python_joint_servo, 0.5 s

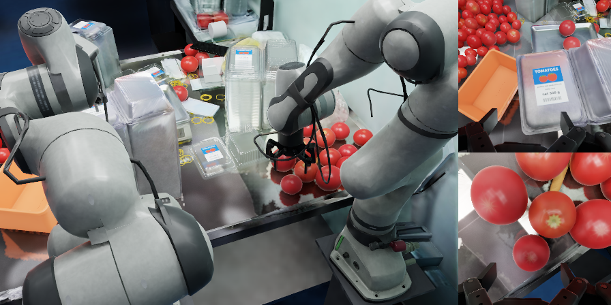R joints 11 -15 9 -168 5 144 49, 280 -210 84, -14 -5 -99, -57 -82 12, 88. L joints 5 -63 4 -161 1 127 7, 353 350 390, 49 0 -87, -1 -100 -1, 88. Camera -538 251 1007, 70 -22 -68, -31 -95 0
right.servo_j([0.184, -0.270, 0.156, -2.924, 0.093, 2.514, 0.848])
right.gripper.move(0.088)
left.servo_j([0.085, -1.100, 0.069, -2.807, 0.013, 2.211, 0.122])
left.gripper.move(0.088)

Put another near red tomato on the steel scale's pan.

right.servo_j([0.167, -0.083, 0.158, -2.948, 0.066, 2.726, 0.857])
